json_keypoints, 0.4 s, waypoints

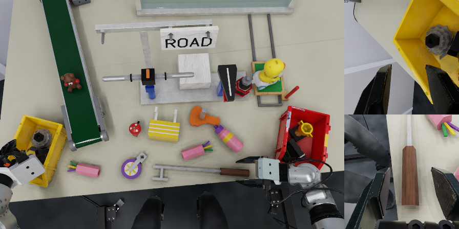R 203 -174 31, 7 86 -50, 100 -8 1, 47. L 262 394 124, 80 7 -60, -57 -24 -78, 36. Camera 138 14 821, 28 0 -96, -2 -100 0
{"right": {"points": [194.9, -277.3, 90.9, 169.8, -171.1, 30.5, 237.0, -176.2, 31.3]}, "left": {"points": [166.5, 385.9, 196.3, 245.9, 387.0, 102.0, 278.1, 400.6, 146.2]}}

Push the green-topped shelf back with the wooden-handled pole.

{"right": {"points": [196.6, -243.9, 68.3, 171.8, -137.7, 8.3, 237.6, -142.8, 8.4]}, "left": {"points": [166.5, 385.8, 196.3, 245.8, 386.9, 101.8, 278.3, 400.6, 146.4]}}
